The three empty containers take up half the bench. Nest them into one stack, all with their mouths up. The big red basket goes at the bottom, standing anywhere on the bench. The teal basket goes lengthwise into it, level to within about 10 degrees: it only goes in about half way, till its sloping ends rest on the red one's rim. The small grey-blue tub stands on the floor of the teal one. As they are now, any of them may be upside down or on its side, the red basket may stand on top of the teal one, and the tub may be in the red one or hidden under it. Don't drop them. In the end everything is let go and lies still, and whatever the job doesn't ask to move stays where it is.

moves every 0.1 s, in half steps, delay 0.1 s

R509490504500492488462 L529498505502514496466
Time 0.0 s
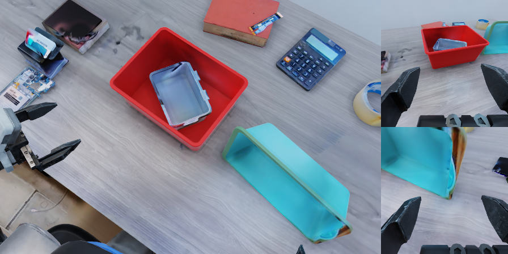C569 R560654251525559577594503467082e527635180 L447635305578526557560496420082e426644242

R520482509501484476462 L561496511505528492466
R520484506499486477475 L553498509505526492479
R521482508501484476494 L556498507504528495495e486492519
R524478511501482471500 L566498508506534494500e483488525
R521480508501486476500 L559492503506530491500
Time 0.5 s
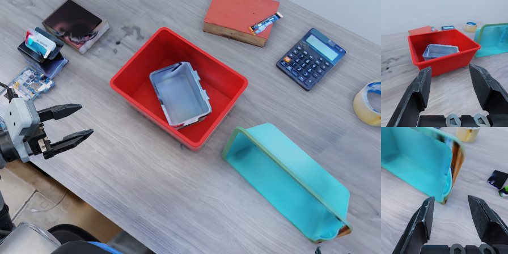C569 R563651252524555580597490477044e530632178 L457635307587523544546496411049e426644247

R518480510501484476500 L564492500506532491500
R520476509501482471500 L570490498508536495500
R520472513500476462500 L582490495511544498500e494488554
R519470514501476461500e521472492 L582496491508544502500e494484554
R513470518501476461500 L581496486508546502500
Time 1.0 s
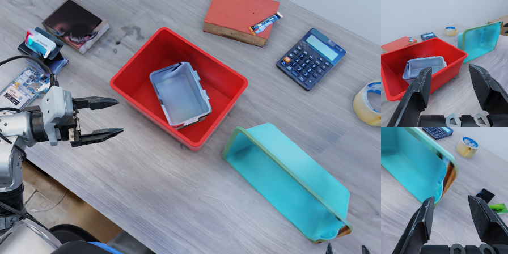C569 R566646254523550583595470492044e533627177 L472634307596519520520500402049e425643256

R507470519503476463500 L579494486508546502500
R501468521503476463500 L568502483511544510500
R497466521501476461500 L560506483514540515500e503472557
R489468524500476460500 L553510483515538516500e500466557
R484470527500476460500 L549510483515538516500
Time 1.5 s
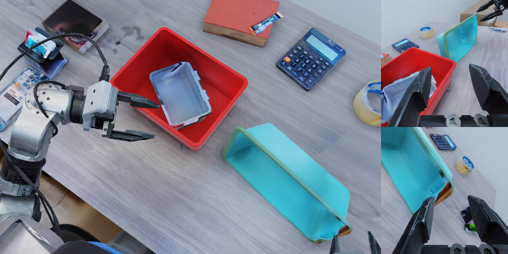C569 R567641258520544587585448507044e537623177 L486634305597524492490507401049e426639268

R477476527501474461500 L542510488515536519500
R470480528503474460500 L532514491517534523500
R466488529503474460500 L517518501520528528500
R463492531503476460500 L510520505521526529500e504448547
R457494532503474460500 L498520515523522533500e497440544
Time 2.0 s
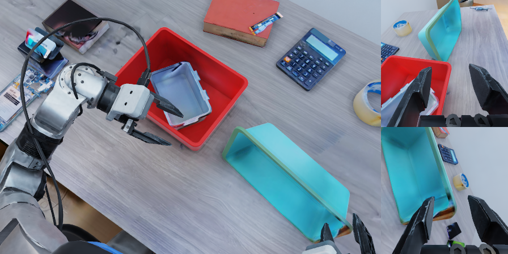C569 R561638264514540591566428521044e540621178 L495638302586541470462513408049e429633279

R452498533501474461500 L494520516520522532500
R450498534501474461500 L485514521518518529500
R448500533501476461500 L472514534521512534500
R468500520502484473500 L460510545524506534500e498446523
R486500509500494486500 L456506547522504531500e493446519
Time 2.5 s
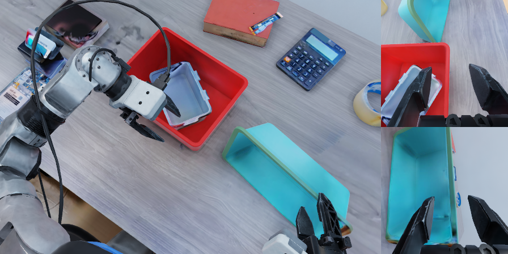C569 R550638272506536593536412532044e543622182 L491644306564569466444513418049e430622287

L464502537517502523500
R504494502 L477498527511502514500
R504492502 L478494528514500510500
R504492502 L480490529514498508500e493468504
R504492502 L484488527513498506500e493464504
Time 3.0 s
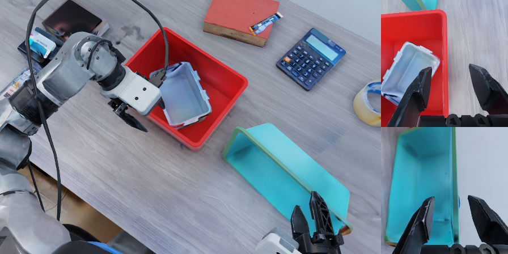C569 R549639272505536593533412533044e544622182 L483647311549582472439509421049e429616289

R504492502 L490486521508498502500
R504492502 L498488515504498500500
R504494502 L497484518506498498500
R504494502 L497482518509498499500e498474504
R503496501 L494482520510498501500e497470502
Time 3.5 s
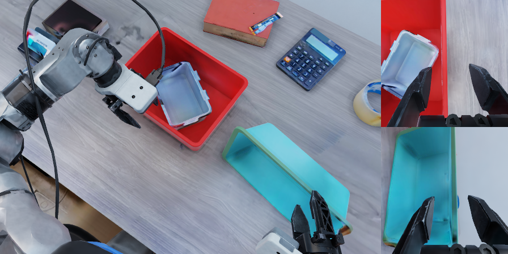C569 R549638272505536593532411533044e544622183 L480649313545585474439508421049e429612290

R503496501 L496484517507498500500
L503486512
L504482514504498495500
L506478513506498494500
L506478513506498494500
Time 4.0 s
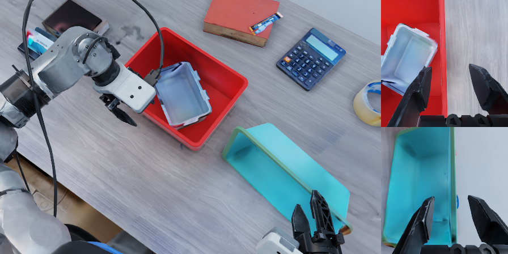C569 R549638272505536593532411532044e544622183 L478649315541588476439507421049e428609290

L507478512506498494500
L509478511505498492500
L509478511505498492500
L509478511505498492500
L509478511505498492500
L507480512506498494500
L506482510506498494500
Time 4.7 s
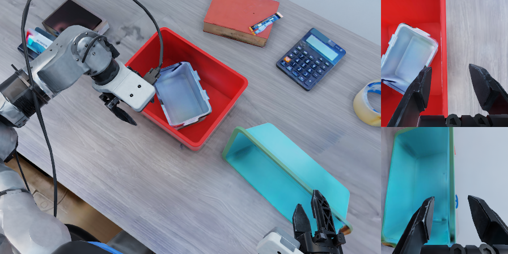C569 R549637272506535593532411532044e544622183 L478648315542588476439508421049e428609290

L504488507
L503490505
L503492505
L502492503
L502492503
L502492503
L502492503
L502492503
L502492503
L502492503
L502494503
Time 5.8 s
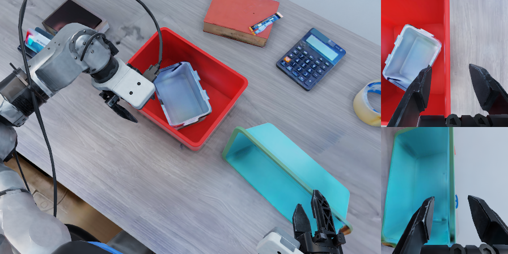C569 R549637272506535593532411532044e544622183 L479647316544587478440510421049e428608290

L501496502
L501496502
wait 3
L513512499501498497500
L525528498501498494500
L529538493
L521542492
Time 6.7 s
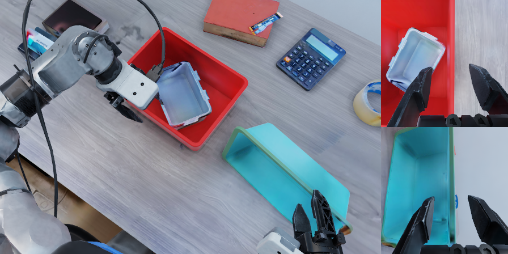C569 R549637272506535593532411532044e544622183 L481648316547586479441513420049e428609290

L514536491
L508526495
L507522496
L507522496e504496502
L506522494e504496502
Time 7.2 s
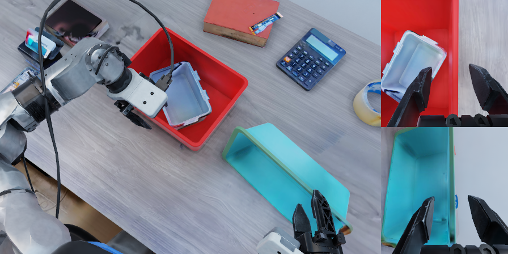C569 R549637272506535593532411532044e544622183 L485654315547586480441514420049e430612290

L503520493
L505516492
L507514493
L507516493
L506516494
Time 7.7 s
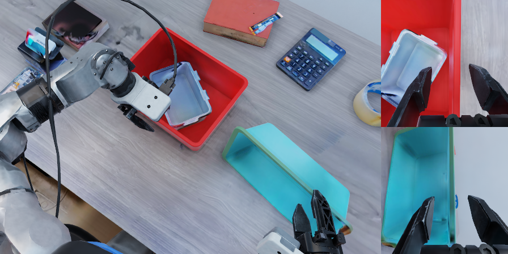C569 R549637272506535593532411532044e544622183 L486656315547586480441513420049e430612291

L502514496
L499512498
L499510498
L499508498
L499508498
L499508498
L499508498
L499508498
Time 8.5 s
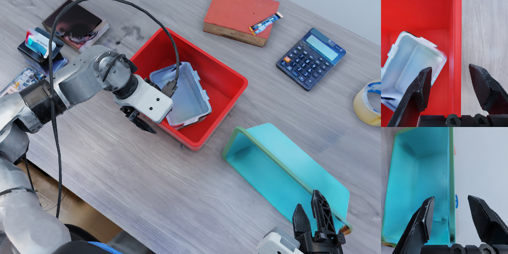C569 R549637272506535593532411532044e544622183 L487657314547586479441513420049e431613291

L499506498
L497506499
L499506498
L499504498
L499504498
L499504498
L499504498
L499504498
L499504498
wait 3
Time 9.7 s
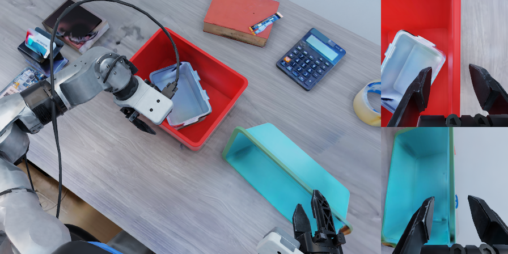C569 R549637272506535593532411532044e544622183 L486658314546586479441513420049e431613291

hold
L500504500499500498460
L500508500499500498460
L501506502500500500466
L499502503500500500485
hold
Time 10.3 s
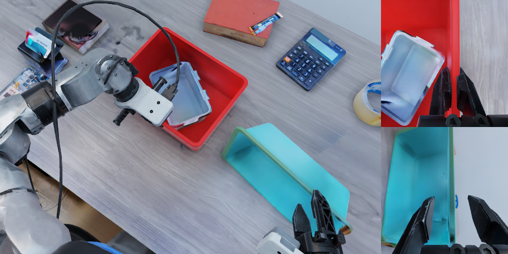C569 R549637272506535593532411532044e544622183 L486659313547586479441512421002e431613291

hold
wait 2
L498476501501500502499
L498452501500500504499
L483438492500506504499
L476432480502512499499
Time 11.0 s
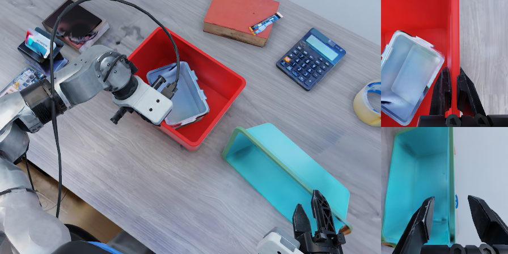C569 R549637272506535593532411532044e544622183 L485658313544587478440510421002e431612291

L465434468505520492499
L461440461505524490499
L473452461504524488499
L471460462506524487499
L474468462506524487499
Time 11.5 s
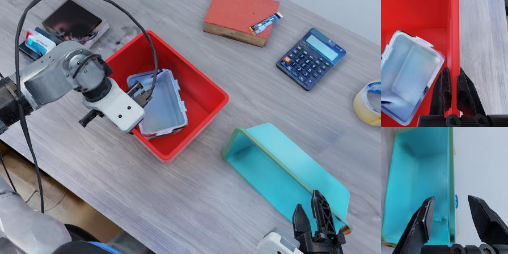C569 R549637272506535593532411532044e544622183 L473650305536588471431505428002e423603286

L474472462506524487499
L495474477505518485499
L502480485506514487499
L501490487504510488499
L493496485504508491499
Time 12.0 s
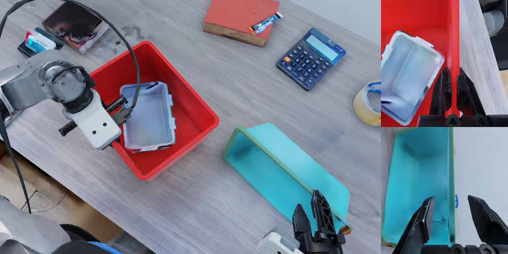C569 R549637272506535593532411532044e544622183 L466648299535588467423507437002e419596281

L493498485502508492499
L501494490504506491499
L505494492504506491499
L504494495502504492499
L501494494503504493499
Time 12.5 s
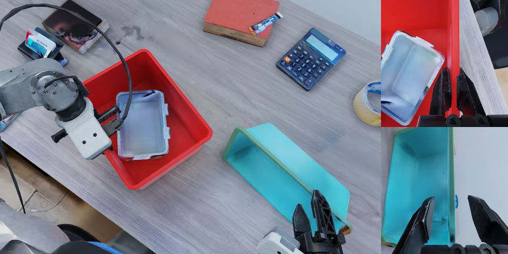C569 R549637272506535593532411532044e544622183 L463650295534588465419508441002e418593279

L501494497503504493499
L499494498504504495499
L502494496503504493499
L504494502503500493499
L507492503
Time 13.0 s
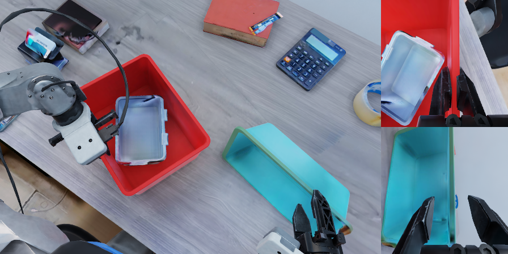C569 R549637272506535593532411532044e544622183 L461650293533587464418508444002e418592279

L508490505
L509490506
L508490505
L508492505
L508490505
L508490505
L508490505
L514508508503500493499
L518522510505500492499
L517528513505500492499
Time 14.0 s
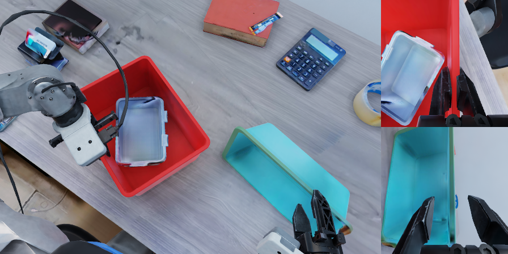C569 R549637272506535593532411532044e544622183 L462651293534587464417509444002e418592279

L510514512506498494499
L508512509504498495499
L507510507504498495499
L509510506503498493499
L507508507501498494499
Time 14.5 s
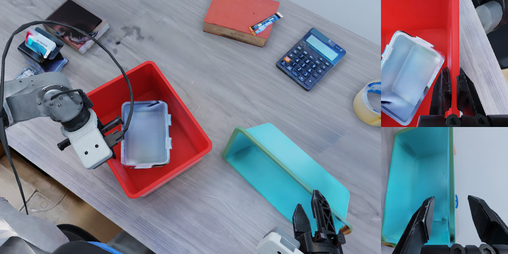C569 R549637272506535593532411532044e544622183 L463657294535587465417510445002e418597281

L509506506
L506506506
L503506505
L502508503
L502510503
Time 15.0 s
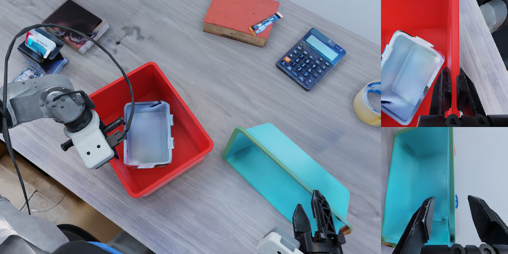C569 R549637272506535593532411532044e544622183 L464659294536586465417512445002e418599281

L502510503
L499508503
L499508503
L501508502
L501508502
L501508502
L501508502
L501508502
L501508502500496500533
L501508502500496500533
